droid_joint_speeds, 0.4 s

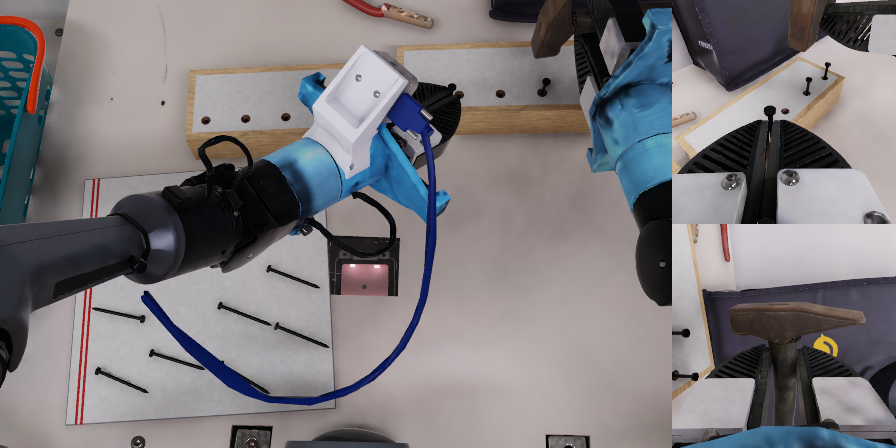R joints 23 92 -29 20 -49 85, 414 -166 147, 97 14 -19, 20 -6 98, 20. L joints -39 102 -43 19 -31 -13, 359 -37 99, 62 -68 -40, -73 -68 0, 2. Camera 1 -1 708, 37 8 -93, 4 -100 -7

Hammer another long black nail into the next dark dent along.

[0.01, -0.12, -0.04, 0.02, 0.13, -0.06, 1.00, -0.09, 0.26, -0.42, -0.09, 0.16, 0.03, 1.00]
